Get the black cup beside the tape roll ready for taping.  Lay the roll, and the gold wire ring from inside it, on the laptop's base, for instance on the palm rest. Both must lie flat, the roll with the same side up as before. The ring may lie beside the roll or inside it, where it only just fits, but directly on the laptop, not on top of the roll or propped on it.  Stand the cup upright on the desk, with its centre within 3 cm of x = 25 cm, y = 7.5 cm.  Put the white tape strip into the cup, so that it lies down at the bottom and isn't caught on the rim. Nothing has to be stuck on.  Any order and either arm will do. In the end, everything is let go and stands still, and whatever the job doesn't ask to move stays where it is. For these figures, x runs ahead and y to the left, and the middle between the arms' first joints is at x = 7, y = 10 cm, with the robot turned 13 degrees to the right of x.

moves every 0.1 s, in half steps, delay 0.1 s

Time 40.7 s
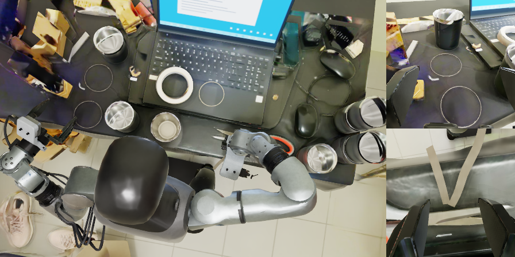C584 R525748260499600492406502535045e553673235 L414720285551528581585497448082e418728220

R499500496
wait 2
R501506497
R503510497
R503512497
R504514501
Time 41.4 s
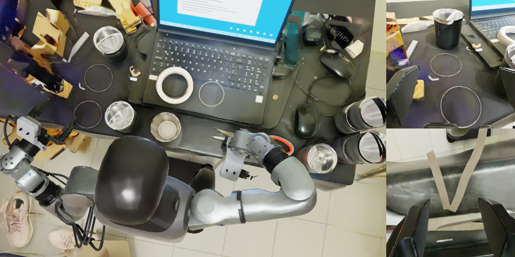C584 R525749259499600490406502535045e553673235 L414720285551528581585497448082e418728220

R504514501
R503512501
R503512501
R502512499
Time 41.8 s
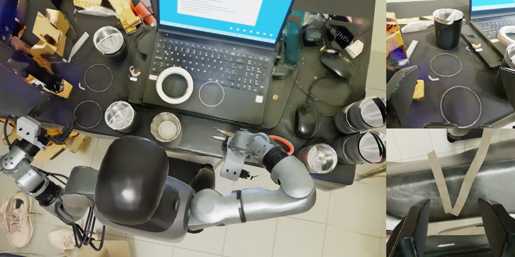C584 R525751259499600490406502535045e553674236 L414720285551528581585497448082e418728220

R502514499
R502514499
R501516502
R501516502
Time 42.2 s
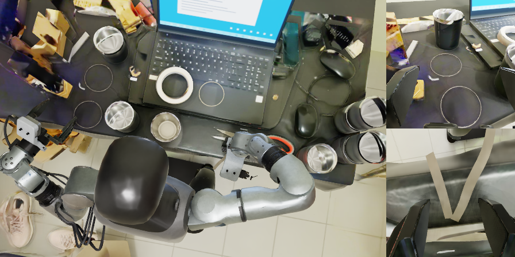C584 R525753259499600490406502535045e553675237 L414720285551528581585497448082e418728220

R500500500
R500500500
R499500498
hold
